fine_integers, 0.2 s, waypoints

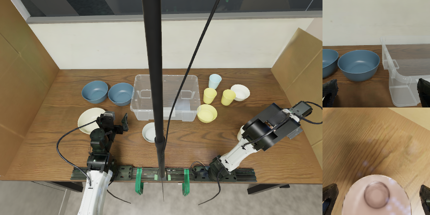R 234 -633 96, 31 -50 -81, -85 -52 0, 93. L 241 228 187, 99 -12 -8, -12 -99 4, 93. Camera -190 -15 882, 56 3 -83, 2 -100 -2
23384,-63266,9582,23782,-13356,7843,9320,24111,22769,18662,22306,-962,20530,9320

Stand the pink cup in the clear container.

22960,-62233,8158,24159,-13458,7456,9320,24111,22768,18666,22305,-964,20532,9320
